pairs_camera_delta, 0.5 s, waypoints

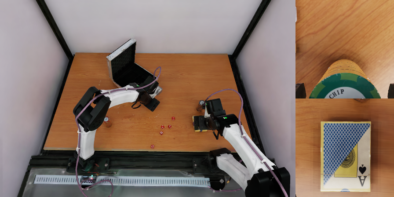R 290 122 913, 0 12 99, 100 -4 1, 84. L 19 25 1024, 28 23 93, 75 56 -36, 66. Camera 934, -1 -52 -85

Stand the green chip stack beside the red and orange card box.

R: position x=+0 y=+1 z=+1 rotation rx=-0.2 ry=-0.5 rz=+0.0 grip=-4 | L: position x=+1 y=-3 z=-1 rotation rx=+0.7 ry=-0.1 rz=-0.5 grip=-4
